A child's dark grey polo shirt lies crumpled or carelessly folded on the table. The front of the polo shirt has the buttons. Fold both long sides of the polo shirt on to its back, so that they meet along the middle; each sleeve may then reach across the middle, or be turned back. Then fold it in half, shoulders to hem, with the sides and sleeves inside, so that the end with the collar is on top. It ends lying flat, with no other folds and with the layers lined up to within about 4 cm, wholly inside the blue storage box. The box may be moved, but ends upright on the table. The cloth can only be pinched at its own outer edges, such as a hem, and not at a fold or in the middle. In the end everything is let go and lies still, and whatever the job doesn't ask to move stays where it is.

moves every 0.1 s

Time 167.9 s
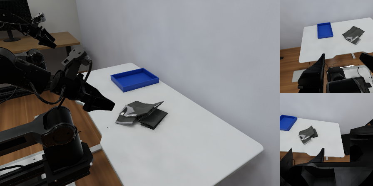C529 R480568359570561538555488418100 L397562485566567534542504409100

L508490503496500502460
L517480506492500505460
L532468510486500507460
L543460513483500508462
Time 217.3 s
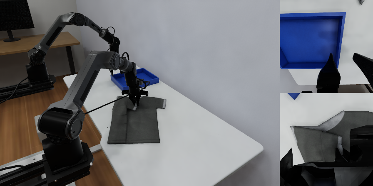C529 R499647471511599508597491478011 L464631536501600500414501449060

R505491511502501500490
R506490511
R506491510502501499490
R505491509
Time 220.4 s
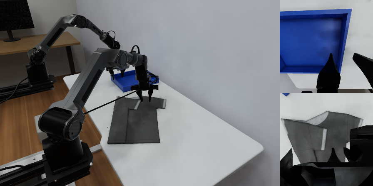C529 R513637466511599505599490490036 L465637536503600500414503450060

R527517477494492501500 L493518496
R525519478495492501500 L494518496
R520523482495493501500 L494518496
R514523487496494501500 L494517497
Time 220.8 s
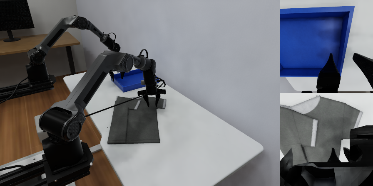C529 R522642460510600501599490497036 L465640535503600500414502450060

R510522492497495501500 L495515497
R507519494498496501500 L495514497
R505516497499497501500 L495513498
R503514498 L496513498
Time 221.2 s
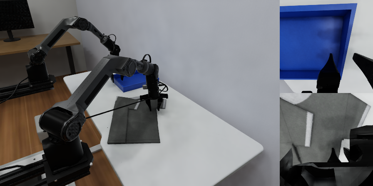C529 R524647458509600500600491500036 L464642535502600500414502450060

R501513500 L496512498
R500513500 L496512498
R500513500 L496511499
R500513500 L497511499
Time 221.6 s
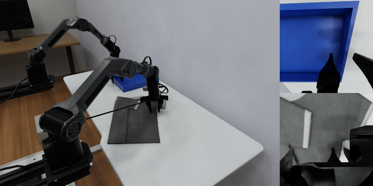C529 R524649458509600500600491501036 L464644535502600500414502450060

R500510500 L497510499
R500510499 L497508499
R499510498 L497507499
R499510498 L497507499
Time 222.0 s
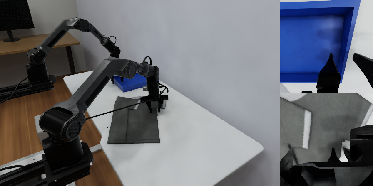C529 R524649458509600500600491502036 L464645535502600499414501450060

R499510498 L497507499
R499510498 L497505499
R499509499 L498503500
R500509499
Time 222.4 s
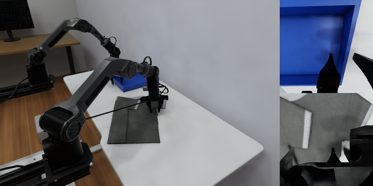C529 R525649458509600500600491502036 L464646534501600499414500450060

R499508498
R499508498
R499508498
R499508498500501501464 L499500501500500500460
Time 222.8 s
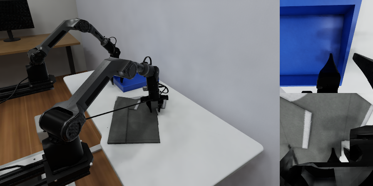C529 R525649459509600501600491503029 L464646534501600499414500449053

R499508498500501500464 L499500501500500500460
R500509497499501500478 L499500501500500500460
R495508496498500501488 L499500501500500500474
R494508496498500501488 L499500501500500500489
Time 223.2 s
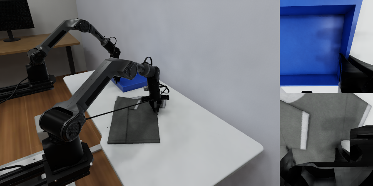C529 R526649459510599502599490502012 L464646534501600499414500449008

R494508496498500501488 L499500500500500500493
R495507496 L499500500500500500493
R495507496 L499500500500500500493
R495507496
R495507496
R495507496
R495507496
R495507496
R495507496
R495507496
R495507496
R492496496 L502500495500495500493
R490486496498500499490 L503499490500490500493
R486474495498500498490 L506499485500484500493
